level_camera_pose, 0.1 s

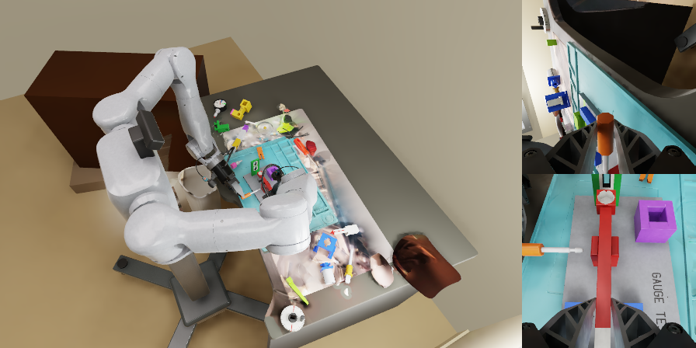R 50 1049 647, -24 87 44, 87 -1 49, 12. L -69 1078 658, 64 49 -59, -27 87 42, 13. Camera 1118, 0 82 57, 100 0 0
R512762412476587544587499549012 L483770414564549441473587542013

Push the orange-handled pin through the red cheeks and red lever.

R512764411476587543587500550000 L483770414564549441473587542000
